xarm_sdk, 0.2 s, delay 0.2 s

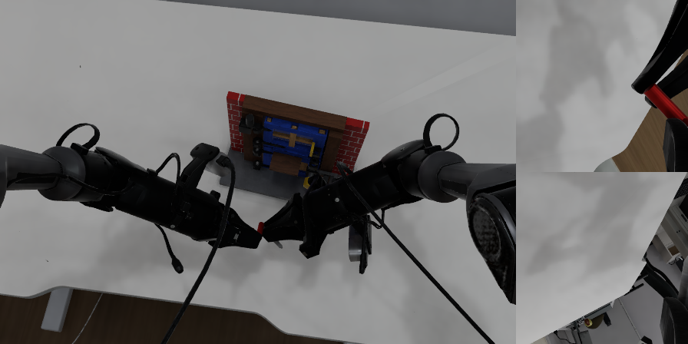R 247 -7 109, -27 76 -59, -89 3 45, 5. L 227 25 133, -5 -79 -61, -42 -54 73, 8. Camera 5 -17 886, 39 5 -92, 13 -99 0
right.set_servo_cartesian([246.9, -7.0, 109.2, 142.7, 42.0, -119.0])
right.set_gripper_position(41)
left.set_servo_cartesian([227.1, 24.7, 133.2, 130.2, -18.0, -18.0])
left.set_gripper_position(70)

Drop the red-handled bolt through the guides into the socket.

right.set_servo_cartesian([244.9, -5.3, 109.6, 142.6, 42.2, -118.7])
right.set_gripper_position(134)
left.set_servo_cartesian([227.8, 23.5, 135.3, 130.2, -18.5, -18.2])
left.set_gripper_position(0)
